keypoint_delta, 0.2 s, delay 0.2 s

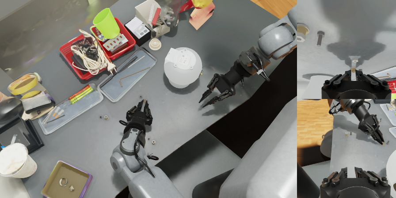R 192 895 340, -59 71 -38, -55 0 84, 21. L -14 959 370, 17 56 81, -98 0 21, 13. Camera 973, 0 93 37, 100 0 0

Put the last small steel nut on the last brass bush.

R500500500498500504503500496 L500494500491499502508499498
